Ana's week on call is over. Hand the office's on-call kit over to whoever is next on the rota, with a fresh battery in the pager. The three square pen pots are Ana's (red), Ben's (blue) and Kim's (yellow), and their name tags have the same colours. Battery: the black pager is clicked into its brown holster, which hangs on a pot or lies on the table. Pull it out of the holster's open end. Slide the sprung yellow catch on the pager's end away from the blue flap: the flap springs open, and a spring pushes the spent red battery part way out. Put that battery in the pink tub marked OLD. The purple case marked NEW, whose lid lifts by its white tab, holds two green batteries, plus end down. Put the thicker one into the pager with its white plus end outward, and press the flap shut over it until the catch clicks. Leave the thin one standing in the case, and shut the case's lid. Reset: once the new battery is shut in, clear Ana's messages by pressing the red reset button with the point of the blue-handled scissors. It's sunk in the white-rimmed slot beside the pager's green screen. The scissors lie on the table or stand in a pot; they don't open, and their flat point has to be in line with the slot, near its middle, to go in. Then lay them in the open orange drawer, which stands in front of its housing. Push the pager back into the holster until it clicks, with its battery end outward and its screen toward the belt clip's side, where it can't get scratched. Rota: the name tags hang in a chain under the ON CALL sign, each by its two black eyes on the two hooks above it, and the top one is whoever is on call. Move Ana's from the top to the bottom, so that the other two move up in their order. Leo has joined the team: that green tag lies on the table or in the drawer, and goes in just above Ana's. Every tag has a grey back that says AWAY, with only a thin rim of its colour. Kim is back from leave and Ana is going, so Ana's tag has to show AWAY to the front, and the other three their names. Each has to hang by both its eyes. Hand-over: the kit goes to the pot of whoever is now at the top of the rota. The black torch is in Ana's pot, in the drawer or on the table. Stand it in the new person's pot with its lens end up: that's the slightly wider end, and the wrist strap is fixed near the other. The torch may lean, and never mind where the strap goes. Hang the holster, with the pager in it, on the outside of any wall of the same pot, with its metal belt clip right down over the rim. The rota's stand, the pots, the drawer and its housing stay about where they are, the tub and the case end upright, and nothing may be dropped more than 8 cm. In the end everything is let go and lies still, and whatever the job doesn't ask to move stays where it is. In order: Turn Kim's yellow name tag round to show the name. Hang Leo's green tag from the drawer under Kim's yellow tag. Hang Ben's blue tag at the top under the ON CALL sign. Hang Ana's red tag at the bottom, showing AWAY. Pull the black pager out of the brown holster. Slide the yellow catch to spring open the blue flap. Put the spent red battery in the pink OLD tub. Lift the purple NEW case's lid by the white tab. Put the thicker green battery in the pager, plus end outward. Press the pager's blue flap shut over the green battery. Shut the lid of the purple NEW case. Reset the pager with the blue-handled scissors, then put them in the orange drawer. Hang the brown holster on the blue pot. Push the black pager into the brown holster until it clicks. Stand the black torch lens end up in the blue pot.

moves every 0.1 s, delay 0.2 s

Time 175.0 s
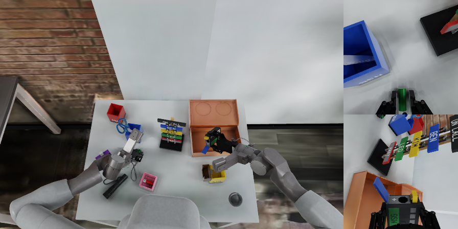C563 R544763353435553554486422560056e627703252 L463799349529582549586500449022e379728272

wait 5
L498498498506500496500
L496498495512500493500
L494504486512501493500
L495506484511501492500
L495506486510500493500
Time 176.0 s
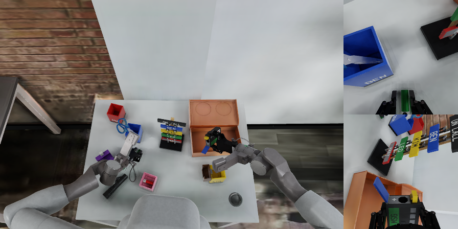C563 R544763353435553554486422560056e627703252 L462796349535570562586501449022e376726267

L494507488509500494500
L497506489506500495500
L494507491506500496500
L496505492508500495500
